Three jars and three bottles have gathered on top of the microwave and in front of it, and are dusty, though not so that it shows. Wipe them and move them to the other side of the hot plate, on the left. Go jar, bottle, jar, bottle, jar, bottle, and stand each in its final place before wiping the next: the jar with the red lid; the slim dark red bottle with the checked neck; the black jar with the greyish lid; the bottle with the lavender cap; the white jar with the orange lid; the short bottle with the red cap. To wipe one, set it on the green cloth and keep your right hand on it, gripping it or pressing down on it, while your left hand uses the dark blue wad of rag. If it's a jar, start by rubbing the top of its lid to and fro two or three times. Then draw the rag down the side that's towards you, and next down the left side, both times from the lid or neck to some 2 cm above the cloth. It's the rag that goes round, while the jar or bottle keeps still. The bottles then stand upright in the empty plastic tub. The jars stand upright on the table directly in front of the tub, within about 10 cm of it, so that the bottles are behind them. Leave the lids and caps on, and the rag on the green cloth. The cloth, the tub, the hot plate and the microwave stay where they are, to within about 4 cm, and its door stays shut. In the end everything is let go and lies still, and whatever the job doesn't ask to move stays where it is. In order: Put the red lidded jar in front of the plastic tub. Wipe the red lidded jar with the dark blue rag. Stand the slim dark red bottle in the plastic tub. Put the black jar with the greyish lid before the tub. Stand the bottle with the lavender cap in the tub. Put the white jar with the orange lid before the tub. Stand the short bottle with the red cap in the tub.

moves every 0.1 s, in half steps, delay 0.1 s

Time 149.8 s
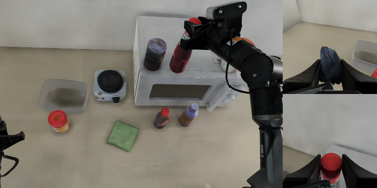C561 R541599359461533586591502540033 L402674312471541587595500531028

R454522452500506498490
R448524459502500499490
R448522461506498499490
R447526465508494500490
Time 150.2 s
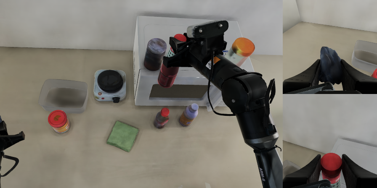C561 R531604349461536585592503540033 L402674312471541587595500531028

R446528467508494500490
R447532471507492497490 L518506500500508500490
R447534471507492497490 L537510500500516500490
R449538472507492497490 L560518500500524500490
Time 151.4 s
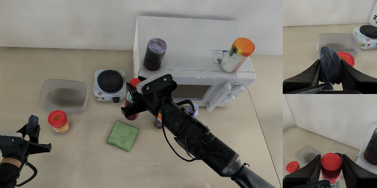C561 R505632331446535577583503556033 L429679313508541591600500492028

R463560475510472500490 L580530490494534501490
R467564474509464498490 L583528489494536501490
R471570477507462497490 L581528488496536501490
R474572481507458496490 L581526488496534501490
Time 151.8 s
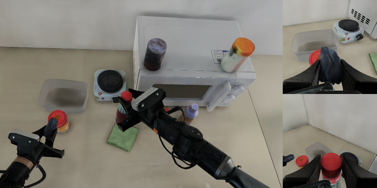C561 R500642326433531568572504569033 L442683313526543587596500472028

R475572484506454493490 L583524489496536501490
R478560487505450495490 L583524489496534501490
R481552485506448493490 L582520491496534501490
R489548487504448493490 L582516491498534501490
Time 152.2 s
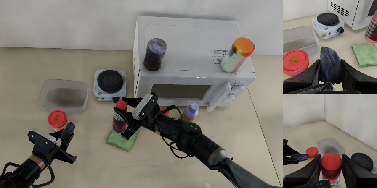C561 R496652323418530550552501585033 L456688311542546578588500453028

R496546489502452492490 L578514492498530500490
R501534494499466494490 L558512491498522500490
R511534498499468496490 L545510492500518500490
R514538501499470496490 L536510494500516500490
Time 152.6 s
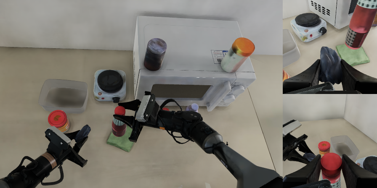C561 R495658321409531528529500596033 L467689310553547571580499440028

R518540502499472496490 L534510494498514501490
R514532501499480496490 L526506494498510501490
R510530502499486496490 L515506495498506500490
R508526502499492498490 L505508495
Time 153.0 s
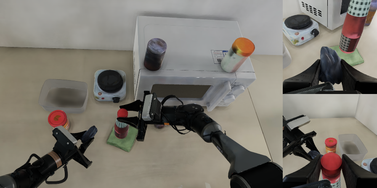C561 R497662320406531514515501599033 L472690310558547567576500435028

R507528504500494498490 L501508496
R509530504499494498490 L501504496
R509532504499496498490 L499506496
R509532504497496497490 L499506498
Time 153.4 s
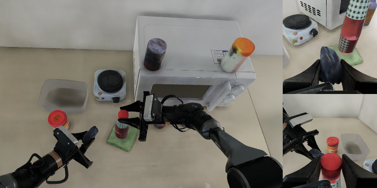C561 R498664320405531511511500599033 L473690310558547566575499434028

R508526502 L499504498
R506522501 L499504498
R504518501 L498504500
R504516501 L496502499
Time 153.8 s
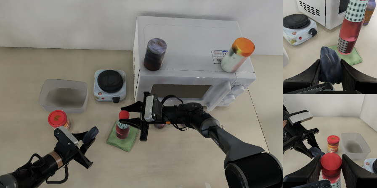C561 R499666321405531509510500600033 L473691310559547566575499434028

R504516501
R504516501
R504514501
R502510499
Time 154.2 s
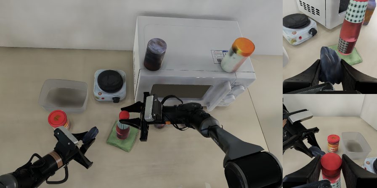C561 R499667321405531509510501600033 L473691310559547566575499434028

R502506499
R500504498
hold
hold
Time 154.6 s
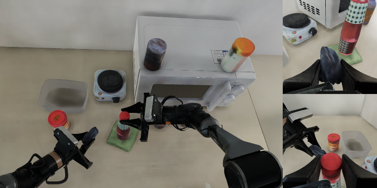C561 R499668321406532509510501600033 L473691309559548566575499434028

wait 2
R500510502 L518490492
R500518502 L537480484
R500520502 L555468478
R500516502 L564458480
R499510504 L557462485
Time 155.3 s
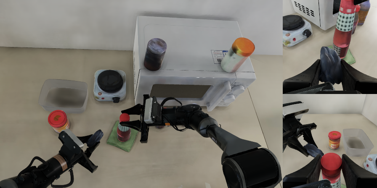C561 R499671320406533508509501600033 L479688306559548565574499433028

R501514502499502498490 L559462485500494500490
R504524501497500495490 L566462483
R504526499497500493490 L559466485
R506534499496502491490 L557472495
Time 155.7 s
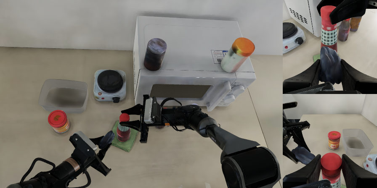C561 R499671320406532508509501600033 L489682303558547566575499434028

R508540500495502488490 L561478502
R508540492495502488490 L552486525
R510538486496502489490 L535492543
R509538488496502489490 L519514533
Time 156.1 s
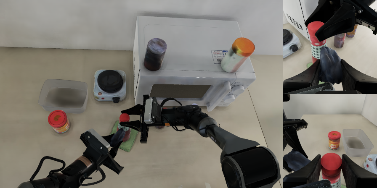C561 R499671320406532508509501600033 L497678305558547567576499435028

R509538490495502488490 L512530517
R507538487495500488490 L509552506496500501490
R505538487495498488490 L503568505495496503490
R505538487495498488490 L500576502495496503490
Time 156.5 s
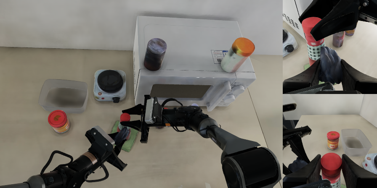C561 R500671321406531510511501599033 L500683307559549564574499433028

R505538487495498488490 L496580501495496503490
R507536487496498489490 L496580501495494503490
R507534489496500489490 L494584501493494504490
R504532491496500491490 L495586505493494504490
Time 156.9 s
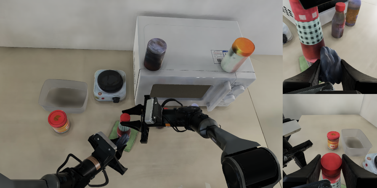C561 R500671320406531510511501599033 L501695305558552563574500432028

R503526495496500491490 L492590508493494504490
R505526495496500493490 L489580510493494503490
R505526495496500493490 L491564510496494501490
R505526503496500493490 L492534490
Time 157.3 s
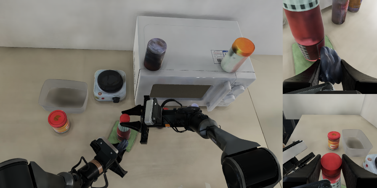C561 R500671320405531509510500600033 L501708305556556561574500432028

R504526511494502492490 L491514469
R504526509494502492490 L473480473502496499490
R506528508494502490490 L459454484502500499490
R505528505494502492490 L452434495505504497490
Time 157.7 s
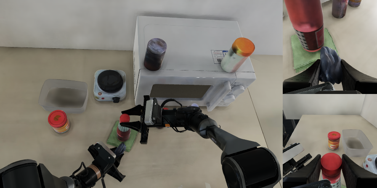C561 R499671320405531509509500600033 L498709301555556561575499434028

R505528505494502492490 L456428504507506497490
R507528506494502492490 L461428509506508499490
R507528506494502492490 L468428515506508499490
R505526505494502492490 L476428523506510501490
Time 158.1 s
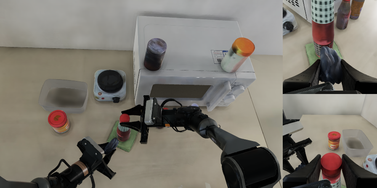C561 R499672320405531509509500600033 L491696303558552563574497433028

R505526505494502492490 L485430529506510501490
R505526503494502492490 L492426535506510499490
R505526505496502493490 L500446527504508499490
R505526503496502493490 L505446532505506497490
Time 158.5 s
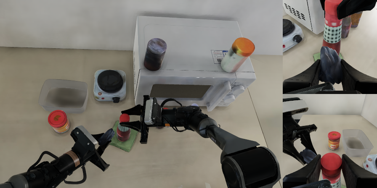C561 R499672320405531509509500600033 L487685308561550561571499430028

R507526506496502493490 L511440540505508497490
R507526506496502493490 L511444540505506497490
R499526504496502493490 L527462527
R491526502496502493490 L543480516
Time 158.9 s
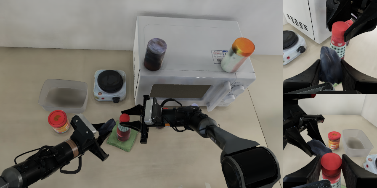C561 R499672320405531508509500600033 L488677313564548560569499428028

R493526504496502493490 L535504510
R497526505494502492490 L521524507
R497526503496502493490 L516542502498502501490
R498526501496502493490 L513556497
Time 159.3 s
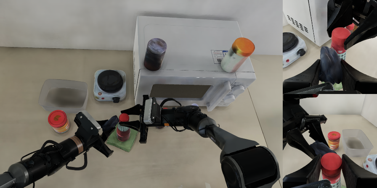C561 R499672320406532509509500600033 L490678316563548561571498429028

R498526501496502493490 L510570494497506505490
R498526501496502493490 L510578492498508508490
R498526501496502493490 L509580488496508509490
R498526501496502493490 L508582485496508509490
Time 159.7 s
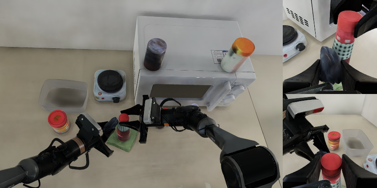C561 R499672320406532509509501600033 L490687318562549562572497430028

R500526502496502493490 L508584483496508509490
R500526502496502493490 L510584484498510510490
R500526502496502493490 L512588482498510510490
R500526502496502493490 L512588482496510509490
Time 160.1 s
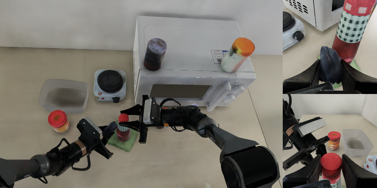C561 R499672320406532508509500600033 L489699318560552561572497431028

R499526504496502493490 L514576483496510507490
R501526504496502493490 L515558487499508506490
R507526504496502493490 L494532480501508504490
R515526506496502493490 L476512472503508503490
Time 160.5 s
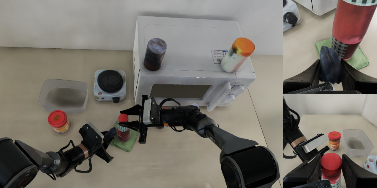C561 R498672320406532508509500600033 L489711316559557558571497430028

R509518506497502495490 L471478473504506499490
R503512505 L478454480507504497490
R499510506499502498490 L487442487507502496490
R497508505 L490452489
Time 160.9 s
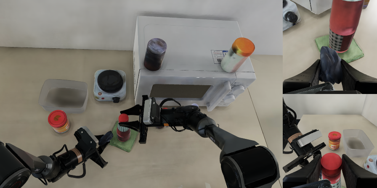C561 R498672320405532508509500600033 L485707312561555557569499428028

R494490509500502502490 L487452487503500497490
R491474510501502504490 L483442484505500495490
R492476508 L487458487
R494480509 L494482492
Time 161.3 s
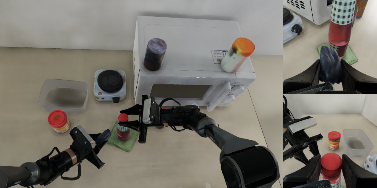C561 R498672320406532508509501600033 L483697310563551559569499427028

R496480507 L499498498
R496480507
R496480507
R496482507
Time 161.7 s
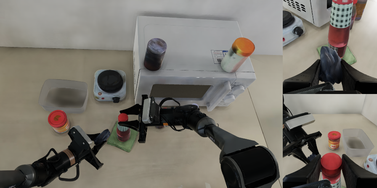C561 R498672321406533508509501600033 L483696310563551559569499427028

R496482507
R497482505
R497484503
R497484503
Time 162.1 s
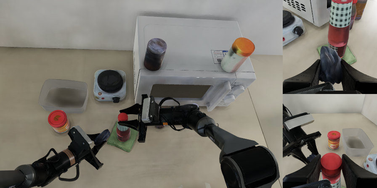C561 R498672321406533508510502600033 L483696310563551559569499427028

R497486503
R498486501
R498488501
R498488501
R498488501
R498490501
R498490501
R500490500
R498492500
R498492500
R498494500
R500496500
R500496498
R499496498
hold
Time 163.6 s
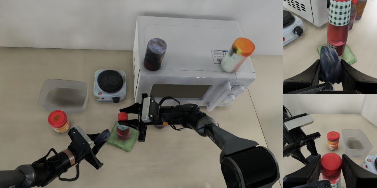C561 R498671321406533509510501600033 L483696310563551559569499427028

hold
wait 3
R488474505500506502490 L495490486
R477448509499512504490 L490480473
R456440520498522508490 L482472455
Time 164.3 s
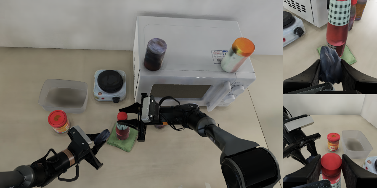C561 R497669321406532509510500599033 L482695309563550559569500427028

R441444533500532510490 L478468444500498500490
R454468530499528506490 L481480457
R452474536498532501490 L482484465
R446470539498536500490 L483482467498500500490
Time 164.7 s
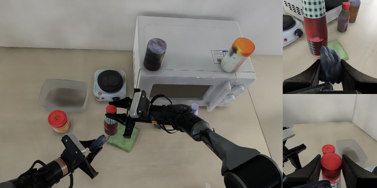C561 R488661323406527521522501598033 L480689301563549560569500428028

R457474535500530498490 L488488473
R453464534500530500490 L493498484
R447458535502530500490 L498504491
R457464533502528499490 L499504496
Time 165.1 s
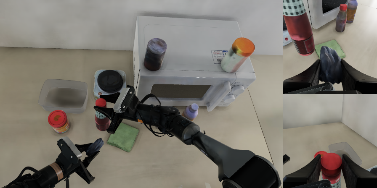C561 R479657328411528535537502593033 L478687298564549560569499427028

R452464536502526500490 L499502498
R445468541500526500490
R456478537500522498490 L499504498
R452480538502518499490
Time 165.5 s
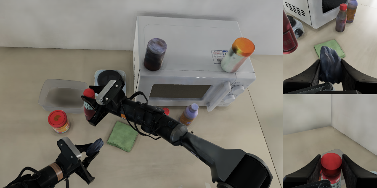C561 R470651333417527548551503586033 L478687298564549560569499427028

R444480544502518499490
R459484535504512499490
R456484537504510499490
R447482543504508499490
